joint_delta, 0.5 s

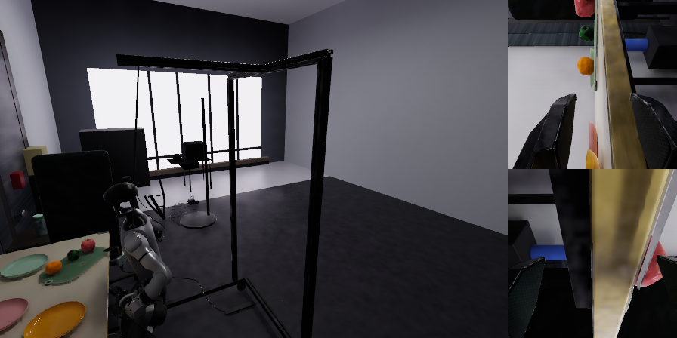R joints 27 -22 -6 14 -64 -13 -47, 168 -293 -19, 99 -13 -3, 3 -1 100, 81. L joints 25 41 -13 -3 101 -38 58, 103 77 7, 44 -90 0, -1 0 -100, 40. Camera -40 1221 850, -42 -87 -26, -90 44 0

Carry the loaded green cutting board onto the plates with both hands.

R394499523623495509485501 L500500500500500500500499
